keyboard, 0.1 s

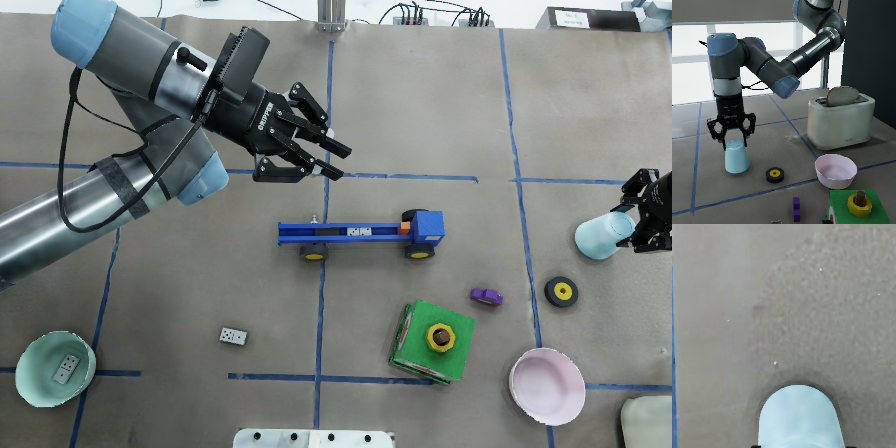R 515 721 263, 0 100 0, -4 0 -100, 58. L 6 487 264, 86 42 -28, -30 0 -95, 29. Camera 807, 1 94 35, 100 -1 0

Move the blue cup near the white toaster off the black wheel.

R> f1 x41 L> x1
